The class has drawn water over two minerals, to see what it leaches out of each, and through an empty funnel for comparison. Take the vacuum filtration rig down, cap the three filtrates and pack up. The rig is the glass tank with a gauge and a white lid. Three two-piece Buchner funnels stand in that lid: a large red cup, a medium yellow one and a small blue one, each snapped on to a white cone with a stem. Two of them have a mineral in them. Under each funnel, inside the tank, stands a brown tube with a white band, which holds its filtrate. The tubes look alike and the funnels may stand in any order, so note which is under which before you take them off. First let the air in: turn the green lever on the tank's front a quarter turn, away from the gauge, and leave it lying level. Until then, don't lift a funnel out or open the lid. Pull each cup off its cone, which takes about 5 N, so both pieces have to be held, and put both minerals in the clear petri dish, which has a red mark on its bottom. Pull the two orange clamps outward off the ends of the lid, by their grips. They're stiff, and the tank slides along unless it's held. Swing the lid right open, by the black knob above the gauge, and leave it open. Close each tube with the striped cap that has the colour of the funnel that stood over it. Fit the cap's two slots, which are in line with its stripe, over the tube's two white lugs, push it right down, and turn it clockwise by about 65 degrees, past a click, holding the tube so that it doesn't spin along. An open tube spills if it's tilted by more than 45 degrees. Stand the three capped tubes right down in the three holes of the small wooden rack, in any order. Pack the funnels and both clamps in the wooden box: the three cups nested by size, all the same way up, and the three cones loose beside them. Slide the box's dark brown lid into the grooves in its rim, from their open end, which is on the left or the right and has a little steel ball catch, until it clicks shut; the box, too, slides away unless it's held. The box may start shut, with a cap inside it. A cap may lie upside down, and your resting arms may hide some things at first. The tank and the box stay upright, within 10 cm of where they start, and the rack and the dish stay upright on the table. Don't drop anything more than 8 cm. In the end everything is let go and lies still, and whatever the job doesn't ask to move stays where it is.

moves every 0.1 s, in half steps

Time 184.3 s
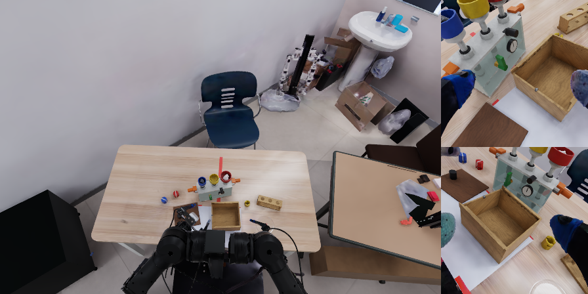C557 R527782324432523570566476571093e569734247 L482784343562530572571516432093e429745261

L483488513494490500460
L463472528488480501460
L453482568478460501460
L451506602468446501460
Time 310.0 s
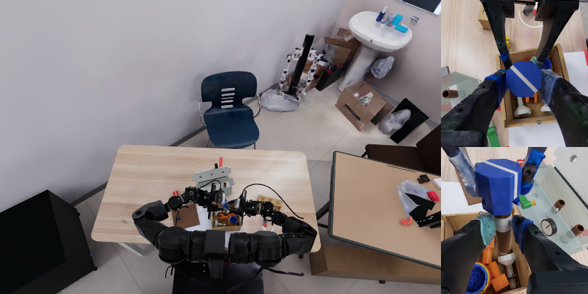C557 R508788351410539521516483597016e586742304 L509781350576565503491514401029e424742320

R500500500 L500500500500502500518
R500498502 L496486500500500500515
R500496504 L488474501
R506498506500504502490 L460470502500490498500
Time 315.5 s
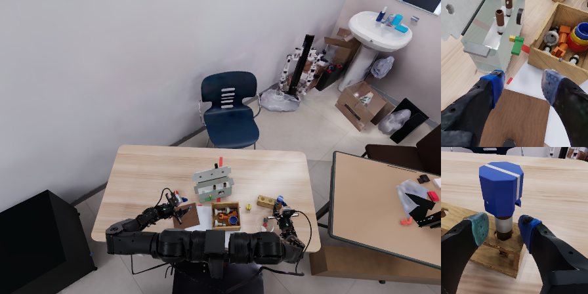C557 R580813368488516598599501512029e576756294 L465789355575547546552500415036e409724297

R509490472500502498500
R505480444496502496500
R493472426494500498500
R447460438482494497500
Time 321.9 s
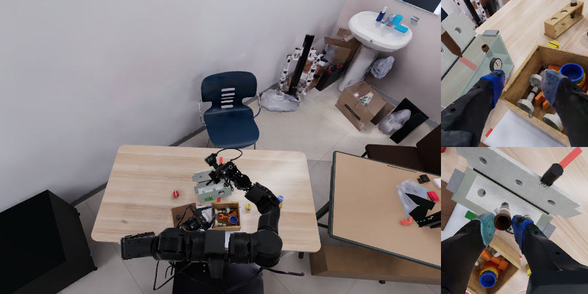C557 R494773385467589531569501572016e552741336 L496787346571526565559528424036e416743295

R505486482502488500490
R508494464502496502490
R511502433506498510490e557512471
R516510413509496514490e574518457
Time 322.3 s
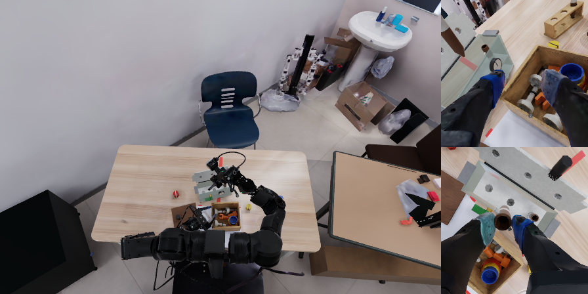C557 R495772379463587533567500574016e558742334 L496787346571526565559528424036e416743295

R522524405511494514490
R518532405511494518490
R522538405511494518490
R522542405511494518490
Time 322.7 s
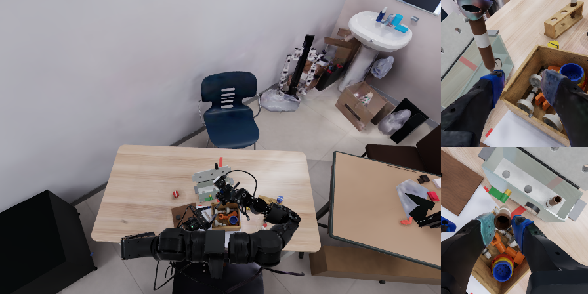C557 R500777361451577541565501576016e573747319 L496787346571526565559528424036e416743295

R517532423507496514490
R513524439502496508490
R507510470
R503506486
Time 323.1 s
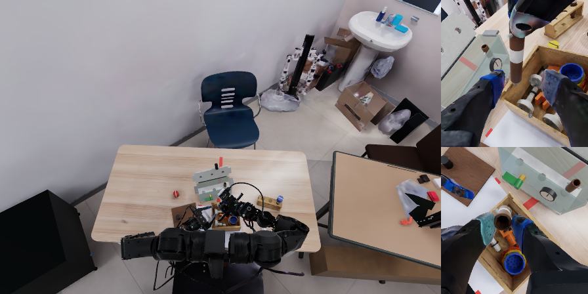C557 R502781352446573542563502577016e580747309 L496787346571526565559528424036e416743295

R500502496
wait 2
R500500496502488498490 L504500508496512502500
R500500496506478496490 L507502516494524502500
R502500500510464494490 L514500535498528502500
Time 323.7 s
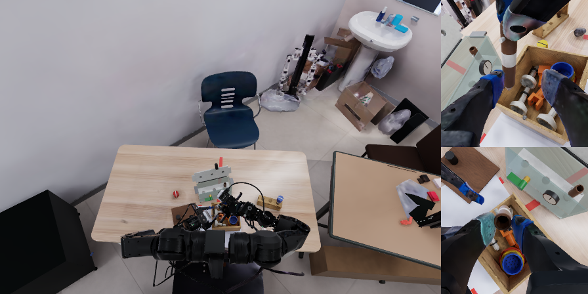C557 R501781350442572538554499584016e581746309 L498789346578530555549525417036e416744297

R502502502512456491490 L518502545498528504500
R504502506508470494490 L528500541500516502500
R504502506504486496490 L528502535
L519502517
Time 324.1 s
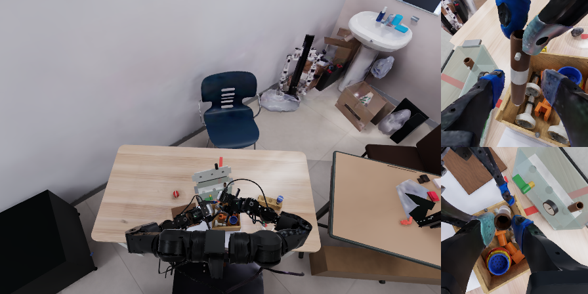C557 R502781351439573531538493592016e582744310 L502790352582531547541524412036e419746302

L506500508
L500498506502502500464
L500498504502502500464
L500496504502500500478
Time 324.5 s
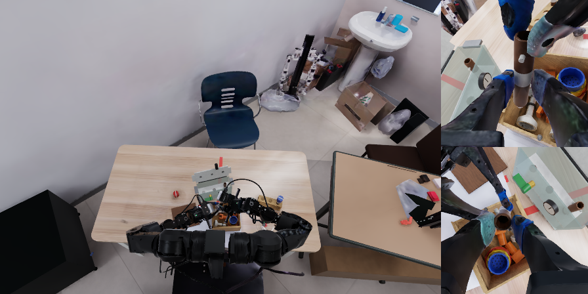C557 R502781351439573530538493592016e582744310 L502790353582531547541525412017e420747302

L500496504502500500484
L500496502500500500484
L500498502500500500484
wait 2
R500500498500500500525
R500500498500500500525
R500500498500500500520
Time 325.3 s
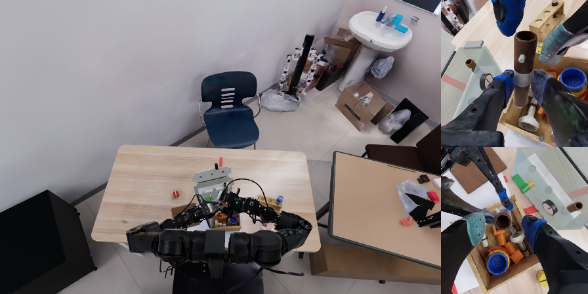C557 R502781351439573531538493592038e582743311 L502790353582531548541525412016e420747302

hold
hold
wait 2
R504490500
R506478498
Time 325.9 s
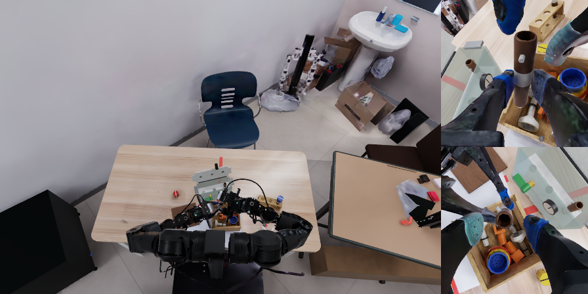C557 R502781351439573530538493592040e582743310 L502790353582531548541525412016e420747302

R516468491496510500500
R525460487494518500500
R543488482488538499500
R555516480480556499500
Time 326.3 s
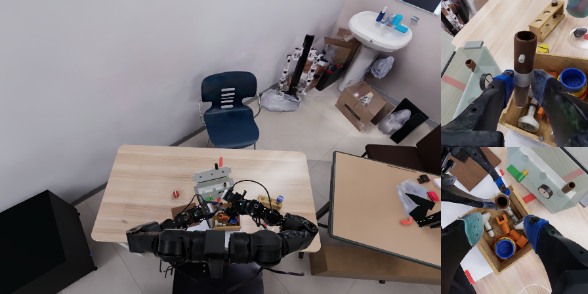C557 R507776349443574535550498586040e586740307 L502790353582531548541525412016e420747302

R563546485474562499500
R564556499474562499500
R567570519474564499500
R567580529474566497500
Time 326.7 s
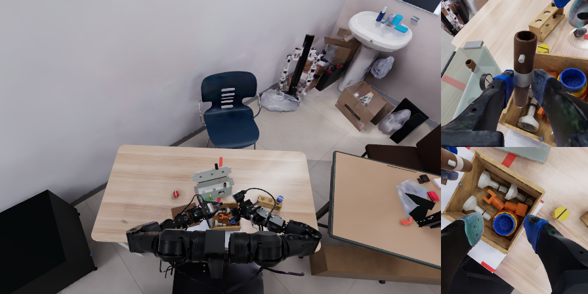C557 R522789349464583542586511551040e587741301 L502790353582531548541525412016e420747302

R570588541474568497500e475546485
R566592545474566499500e465556490
R570598547474566499500
R568602545474564499500
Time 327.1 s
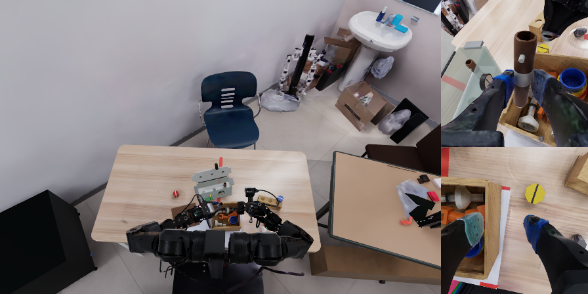C557 R535807358484591539599515506040e581749300 L502790353582531548541525412016e420747302

R552580536480552499500
R539558524484540499500
R517526517492520500500e474524501
R506508510498508500500e484516497
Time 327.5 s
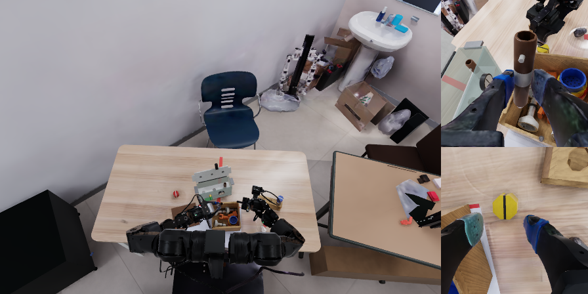C557 R542817362493594533598513483040e576755302 L502790353582531548541525412017e420747302

R498502500
R498502496
hold
hold
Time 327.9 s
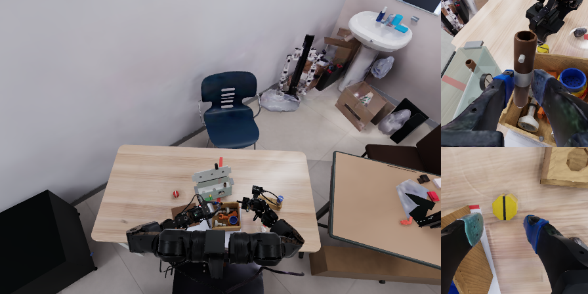C557 R542816362494594533597513482040e575755301 L502790353582531548541525412017e420747303

hold
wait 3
R496510500 L500500498498508500490
R494520502500498500500 L500502498496516502490
R496536504 L496502502492526506490
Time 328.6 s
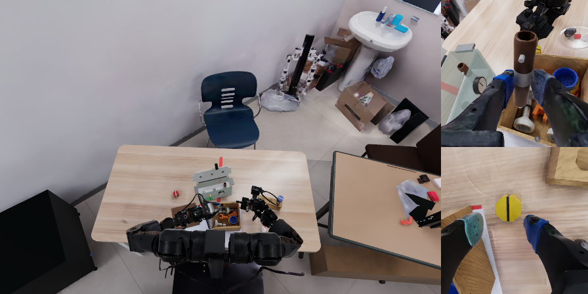C557 R541819363492594533597514482040e573756301 L504790352586533538532522408017e420746304

R500548504 L494502504490532508490
R502544502e474520493 L494500508494528508490
R502534498e476518491 L496498508494522506490
R504516500 L498498506496512502490
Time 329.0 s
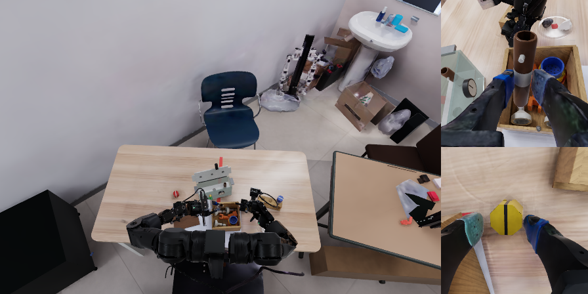C557 R540826363492594533598514483040e569760301 L502791351589540521514518403017e420745308

R504506502 L500496508
R502500502502498500460
R502500502502498500460
R502498502500500498471
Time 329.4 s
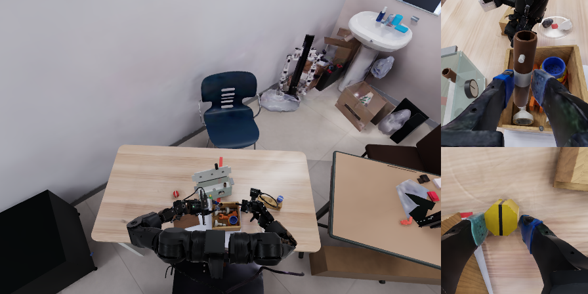C557 R540827363492594532598514483030e569760301 L502790352590540520513518403017e420745309

R502496502500500498471
R502466502502498498471e506500490
R504440500e513494487
R488414497508480500490
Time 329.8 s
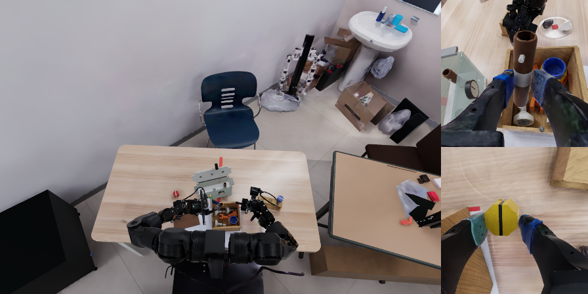C557 R540819362491594533598514486030e571759299 L502790352590539520513518403017e420745309

R473404487512460499490
R463396480518440499490
R461396476520430499490
R469398477520430499490e540460490
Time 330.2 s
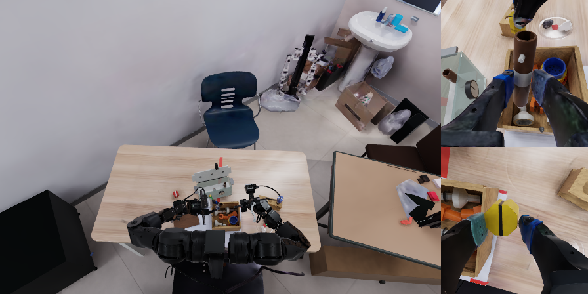C557 R534800358478590537595513528030e580751298 L502790352590539520513518403017e420745309

R471400479520430499490e534462494
R473406481522432499490
R471412479522432497490
R459420482522432497490
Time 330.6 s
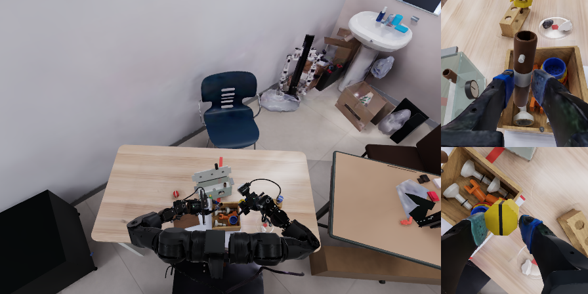C557 R528785354462586533575507566030e586745298 L502790352590539520513518403017e420745309

R451428482520432499490
R435440481520430499490
R423450483520430499490
R413466482518438501490
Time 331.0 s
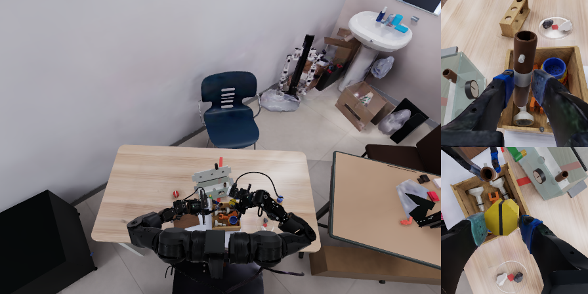C557 R514771350447582522529494595030e583745306 L502790352590539520513518403017e420745309

R417478488516448499490
R448500494508472498490
R474514501504490500490e495490522
R492522504e510482508
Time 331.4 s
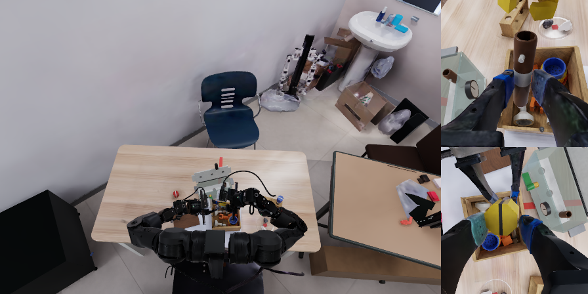C557 R504771348443581516511488599030e577747313 L502790352590539520513518403017e420745309

R498518502
R500510504
R500504502
hold
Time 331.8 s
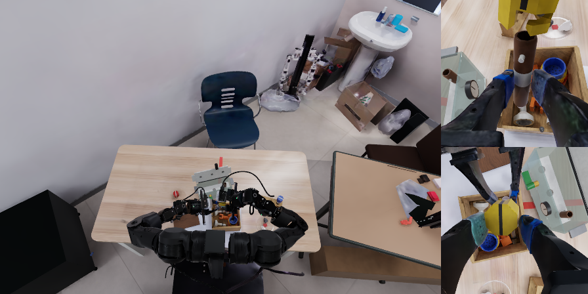C557 R504773349444581516511488599030e578746314 L502790352590539520513518403017e420745309

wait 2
R502502500496500500490
R502502500492498500490
R504502502486496501490
R504504502480496501490
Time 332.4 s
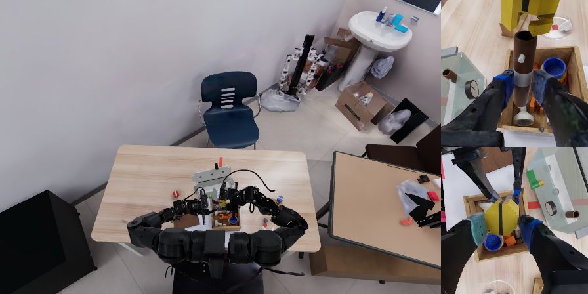C557 R505774349443582509510496599030e578745315 L502790352590539520513518403017e420745309

R504504504484498501490e503480518
R502504504490498500490e505478516
R504502502
hold
